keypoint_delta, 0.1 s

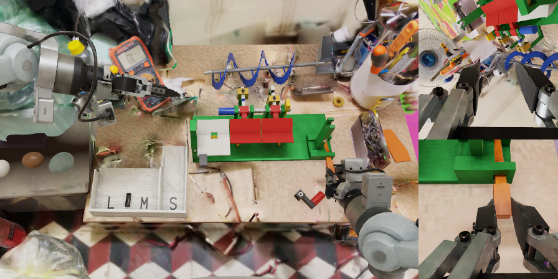R 291 825 323, -2 70 71, 100 0 3, 16. L -81 613 402, 87 49 12, -47 72 50, 35. Camera 844, -1 90 44, 100 1 0

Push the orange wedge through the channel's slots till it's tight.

R500500499515500502484500501 L500500500498503502503496498
